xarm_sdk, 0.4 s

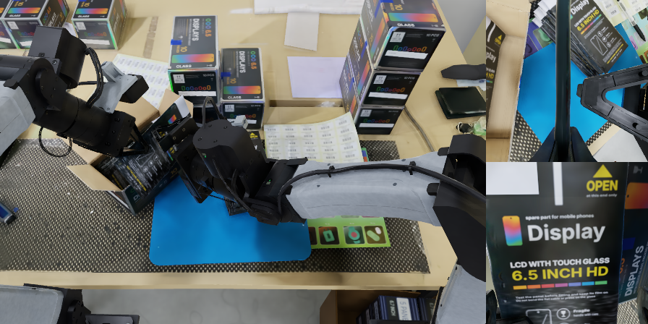R 274 149 177, 60 70 -39, -20 -34 -92, 97. L 266 200 204, 24 -52 -82, -48 -80 36, 8. Camera -129 24 731, 57 0 -82, 2 -100 1
right.set_servo_cartesian([274.5, 149.1, 177.1, -113.0, -3.9, -38.7])
right.set_gripper_position(844)
left.set_servo_cartesian([265.8, 199.8, 203.5, 156.1, -25.9, -19.9])
left.set_gripper_position(68)

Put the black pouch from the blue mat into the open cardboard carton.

right.set_servo_cartesian([237.4, 104.8, 183.8, -116.1, -4.4, -45.0])
right.set_gripper_position(850)
left.set_servo_cartesian([288.5, 225.2, 205.5, 164.1, -26.3, -27.5])
left.set_gripper_position(15)
